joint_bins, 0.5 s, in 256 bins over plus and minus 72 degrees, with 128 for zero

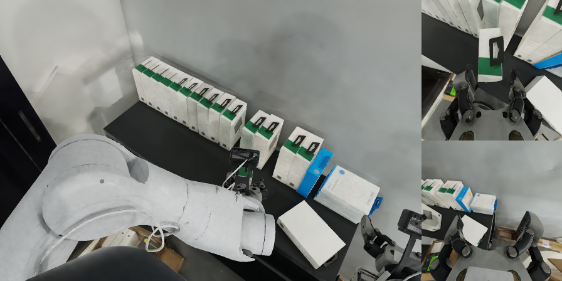R joints -52 -74 88 -121 -71 5 76, 557 -238 248, 95 14 -29, 15 -99 -1, 120. L joints -51 -99 54 -94 -137 42 44, 543 101 132, 73 38 -57, 46 -89 0, 70. Camera 163 -51 812, 51 36 -78, 58 -82 0

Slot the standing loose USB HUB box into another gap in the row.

128 128 128 128 128 128 128 255 128 128 128 128 127 128 128 51
